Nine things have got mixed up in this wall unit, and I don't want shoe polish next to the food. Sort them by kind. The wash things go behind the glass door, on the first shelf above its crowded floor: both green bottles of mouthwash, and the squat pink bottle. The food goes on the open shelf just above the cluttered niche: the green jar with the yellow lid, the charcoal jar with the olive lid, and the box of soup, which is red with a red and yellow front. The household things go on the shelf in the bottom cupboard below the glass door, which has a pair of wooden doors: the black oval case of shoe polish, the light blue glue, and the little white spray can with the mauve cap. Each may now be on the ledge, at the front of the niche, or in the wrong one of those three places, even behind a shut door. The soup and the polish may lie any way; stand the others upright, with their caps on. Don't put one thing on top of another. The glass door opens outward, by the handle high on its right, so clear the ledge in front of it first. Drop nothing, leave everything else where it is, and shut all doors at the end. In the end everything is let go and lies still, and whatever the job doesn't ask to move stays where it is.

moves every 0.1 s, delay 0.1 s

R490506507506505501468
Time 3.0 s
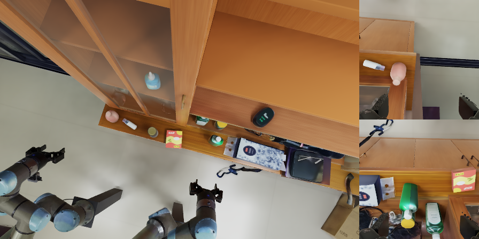C580 R532773220511588546403500524088 L350771262508588547402499519088

R481512514512511502468
R469519522519516504470
R466521525522517505487
R463523527523517506500
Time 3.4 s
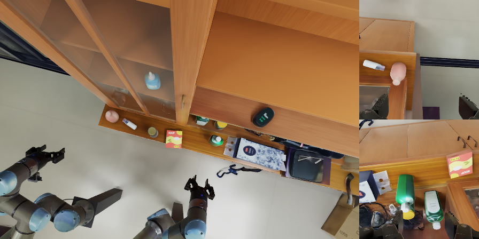C580 R525778226516580558408491537055 L350771262508588547402499519088

R464523526523517507500
R467523524521515507500
R469523523520514507500
R472523522517512506500
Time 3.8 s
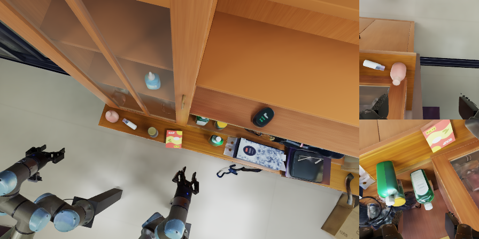C580 R511787236525560576420469551056 L350771262508588547402499519088

R472523522516512507500
R473524521516511507500
R473525521516511508500
R473528521516510508500
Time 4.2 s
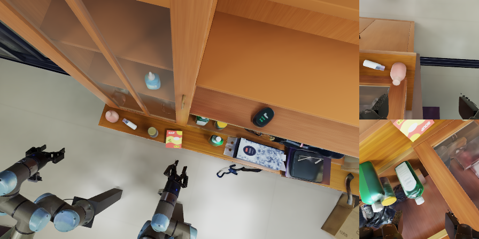C580 R500795244532546583431451553056 L350771262508588547402499519088

R473530522516510509500
R473536521516509510500
R474539519517509511500
R476545515518506512500
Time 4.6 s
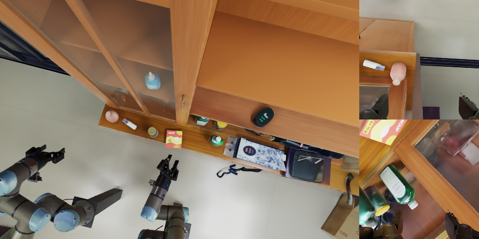C580 R491807251537532587445432548056 L350771262508588547402499519088

R478549513518504512500
R481554509518502513500
R483558508518501514500
R486563505517500516500
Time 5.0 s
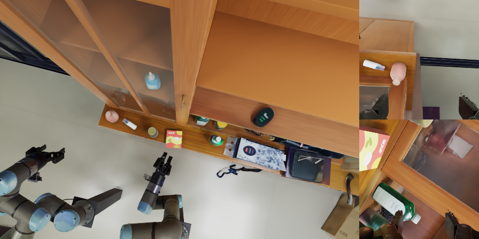C580 R483826255537517591460414532056 L350771262508588547402499519088

R488565504516500517500
R489569502515499518500
R491570502515499518500
R493567501513498517500
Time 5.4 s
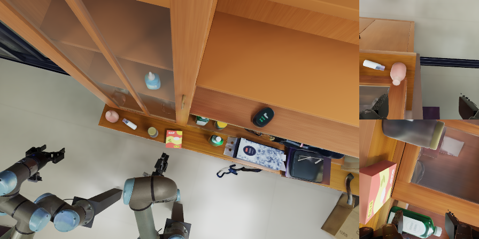C580 R479850256534506594481403513056 L350771262508588547402499519088

R494561501511498516500
R495547500508498513500
R497537500506499510500
R498519500503499505500
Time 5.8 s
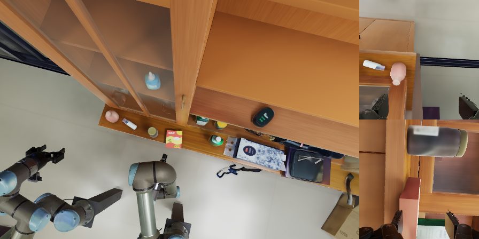C580 R478868257531501595498400501056 L350771262508588547402499519088

R499509500
hold
hold
hold
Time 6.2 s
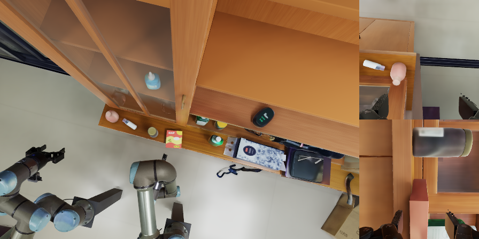C580 R477870257530500595500400500056 L350771262508588547402499519088

hold
R503503510
R507504520
R510504529
R510501530
R508500526
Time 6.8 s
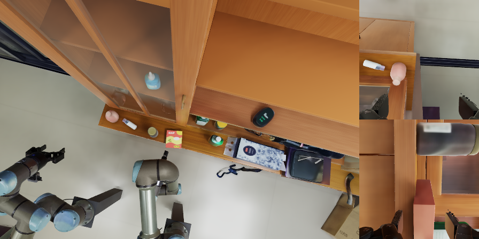C580 R480872265530501595500400501056 L350771262508588547402499519088

R507499521
R504499514
R503498511
R501498506501501500460
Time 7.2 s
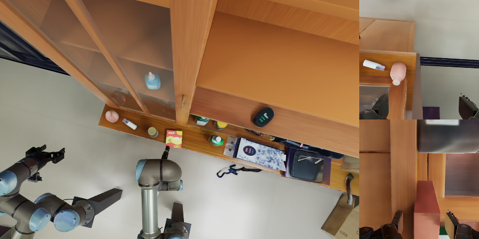C580 R482873271530501595500400501056 L350771262508588547402499519088

R501498504501501500460
R501498502500500500460
R501499502500500500462
R501499501500500500475
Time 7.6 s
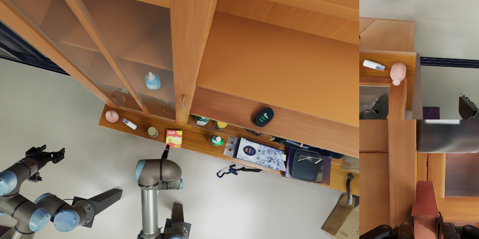C580 R482872272531501595500400501025 L350771262508588547402499519088

R500499501501500500475
R499499500500500500475
hold
hold
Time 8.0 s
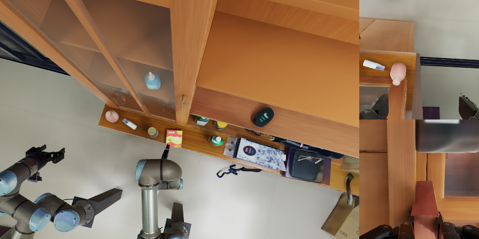C580 R482872272531500595500400500025 L350771262508588547402499519088

hold
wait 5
R500492499
R499483497
R498472494
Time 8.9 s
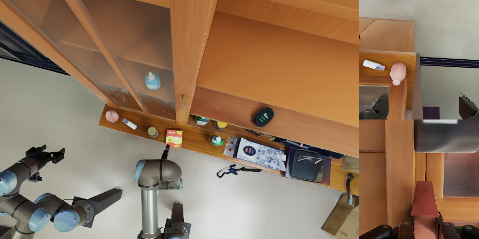C580 R482870272531500595500400500025 L350771262508588547402499519088

R497466492
R501462492501500504490
R505460493501499508490
R513453495502499515490
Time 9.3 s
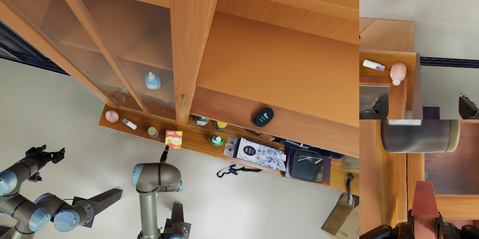C580 R482856269531501595504400499025 L350771262508588547402499519088

R518444495503499519490
R524436496504500524490
R526434496504501526490
R528433497504501527490
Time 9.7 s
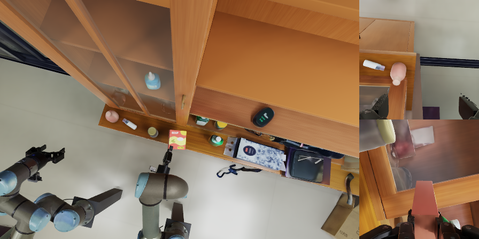C580 R490834267530506595532405496025 L350771262508588547402499519088

R528434497504501527490
R528435497504501527490
R527435497504502527490
R527437498503502527490
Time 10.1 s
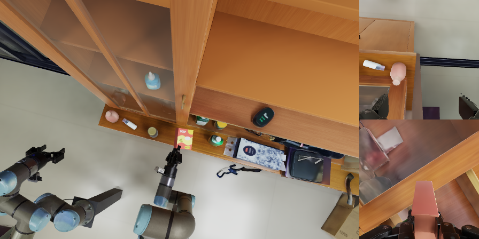C580 R499813267529511595559419492025 L350771262508588547402499519088

R527438499503503527490
R528439500503503526490
R527440501504504525490
R527442503504504525490
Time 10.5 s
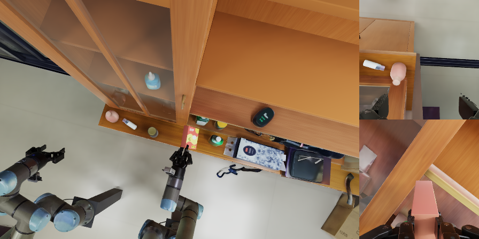C580 R511788266527518595584447486025 L350771262508588547402499519088

R527444505504504525490
R528446508504504524490
R528449509504504523490
R526455511503504522490
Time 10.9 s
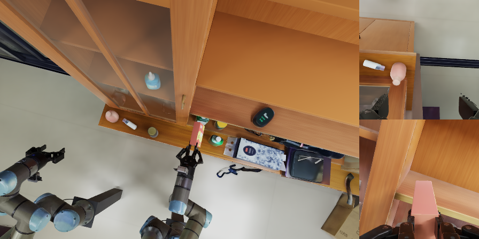C580 R521768269526522594595476479025 L350771262508588547402499519088

R525459512503504520490
R520469511502503516490
R516476509502502512490
R509489505501501506490
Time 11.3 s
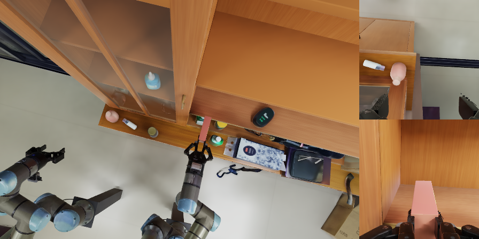C580 R528755273525525594597498475025 L350771262508588547402499519088

R504495503
hold
R500502501
hold
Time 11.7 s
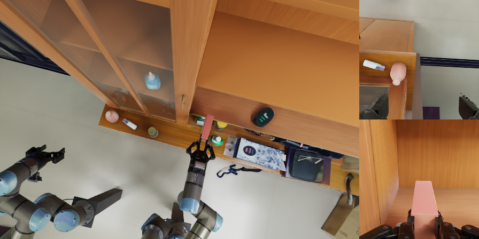C580 R529754273525524594597500474025 L350771262508588547402499519088

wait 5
R503501513
R507501525
R512501541499500501490
R514500546
R514501551
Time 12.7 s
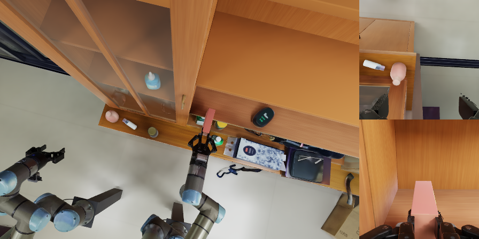C580 R533754286525526593597500474025 L350771262508588547402499519088

R514501550
R512502545
R511501539
R508504530
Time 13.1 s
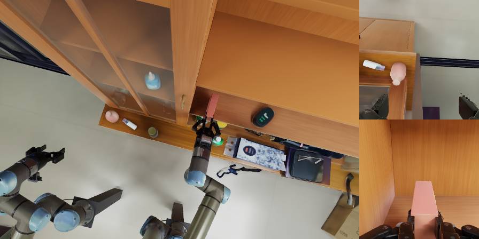C580 R537755303525526593597500474025 L350771262508588547402499519088

R508506525
R506509519
R505510516
R503511510
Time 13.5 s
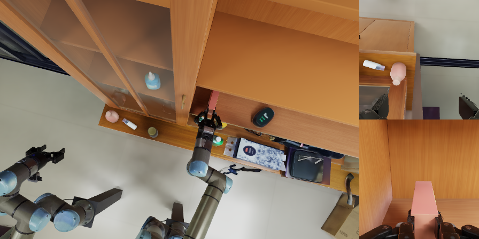C580 R539758310525526593597500474025 L350771262508588547402499519088

R502511506
R501509503
R500508501
R500505501
